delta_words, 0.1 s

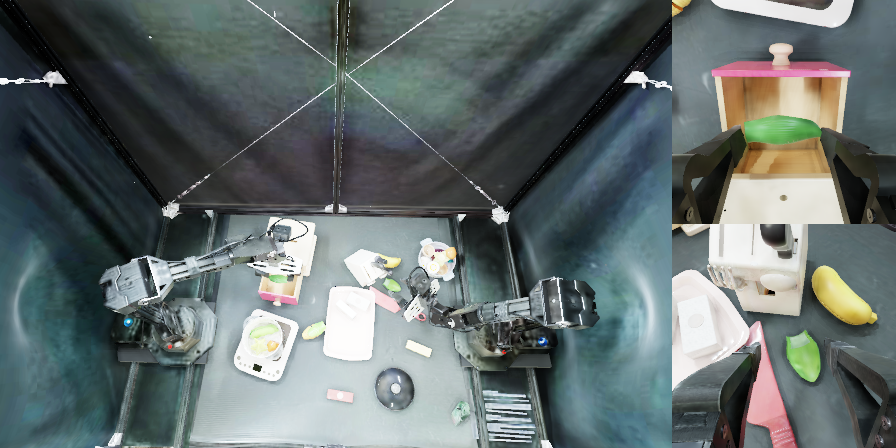R 208 1172 338, -61 53 59, 71 4 71, 48. L -159 1115 351, 0 100 -1, -99 0 16, 58. Camera 1244, 1 90 43, 100 -1 0

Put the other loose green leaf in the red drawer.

R right 9 down 11 away 6 tipnear 1 tipright 2 L up 1 tipaway 0 close 41
